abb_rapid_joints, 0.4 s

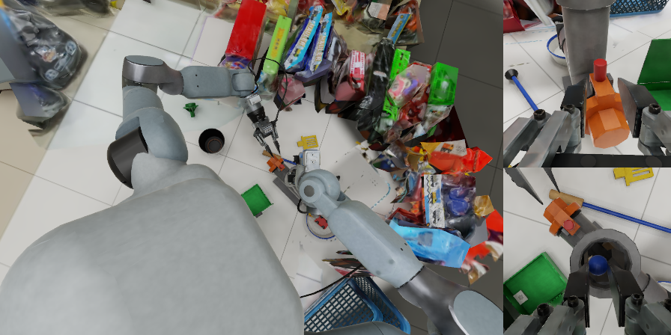R joints 24 69 -85 116 124 -37 47, 309 57 284, 12 22 -97, 86 -51 -1, 17. L joints 57 -36 8 -73 -31 -29 69, 302 169 198, -3 -92 -38, -100 3 1, 27. Camera 109 29 1191, 8 14 -99, 86 -51 0
T_ROB_R: MoveAbsJ [23.6,68.7,-85.1,116.0,123.7,-37.3,46.8], vmax, fine, tool0;
T_ROB_R: g_MoveTo 17.0;
T_ROB_L: MoveAbsJ [57.3,-36.4,7.8,-73.4,-30.9,-29.2,68.6], vmax, fine, tool0;
T_ROB_L: g_MoveTo 27.1;

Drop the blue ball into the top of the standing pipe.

T_ROB_R: MoveAbsJ [27.2,70.8,-90.7,115.0,121.6,-33.1,42.3], vmax, fine, tool0;
T_ROB_R: g_MoveTo 10.7;
T_ROB_L: g_MoveTo 28.0;
